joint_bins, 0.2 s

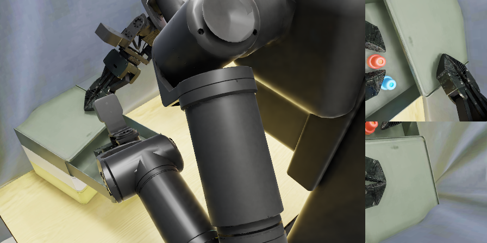R joints -54 -12 84 -81 -41 25 17, 396 231 224, 7 80 -60, 100 -9 0, 0. L joints 50 22 8 -141 21 40 3, 280 250 190, 70 -13 -71, -18 -98 0, 30. Camera -260 492 972, 47 -43 -77, -67 -74 0

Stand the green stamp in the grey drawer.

128 128 128 128 128 128 128 0 141 127 138 104 134 140 129 82
